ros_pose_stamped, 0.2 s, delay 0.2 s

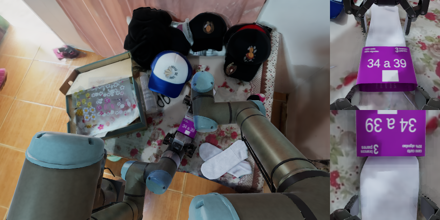R 478 -60 16, -1 0 -100, 28 96 0, 88. L 339 -20 18, 67 -19 -72, -28 -96 0, 80. Camera 200 -47 868, 28 16 -95, 20 -97 -11
right_pose: {position: {x: 0.4781, y: -0.0602, z: 0.0156}, orientation: {x: -0.142, y: -0.990, z: -0.001, w: 0.003}}
right_gripper: {position: 0.0876}
left_pose: {position: {x: 0.3387, y: -0.0204, z: 0.0176}, orientation: {x: 0.918, y: -0.130, z: 0.370, w: 0.052}}
left_gripper: {position: 0.0804}

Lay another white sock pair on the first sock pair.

right_pose: {position: {x: 0.4784, y: -0.0604, z: 0.0237}, orientation: {x: -0.141, y: -0.990, z: -0.004, w: 0.003}}
left_pose: {position: {x: 0.3391, y: -0.0191, z: 0.0169}, orientation: {x: 0.918, y: -0.130, z: 0.370, w: 0.051}}
left_gripper: {position: 0.0806}
